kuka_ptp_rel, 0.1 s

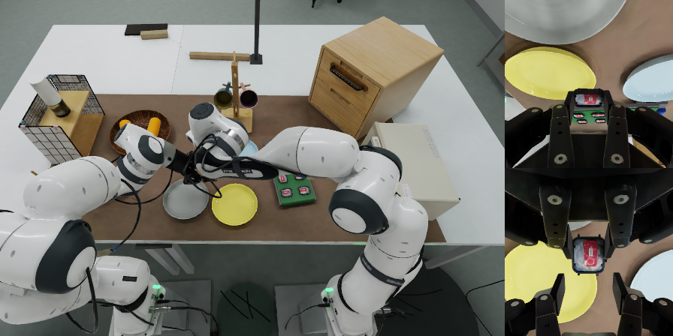R joints 31 18 21 -101 -10 118 -32, 391 115 133, 0 -1 -100, 100 1 0, 53. L joints -6 -17 -13 -151 -60 129 -65, 390 152 117, 1 -65 -76, 100 2 0, 37. Camera -156 -12 1037, 53 -2 -85, -1 -100 2

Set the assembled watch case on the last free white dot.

R: PTP_REL {A1 0.02, A2 0.14, A3 -0.02, A4 -0.26, A5 -0.09, A6 0.39, A7 0.09}
R: GRIP(52.3)
L: GRIP(0.0)
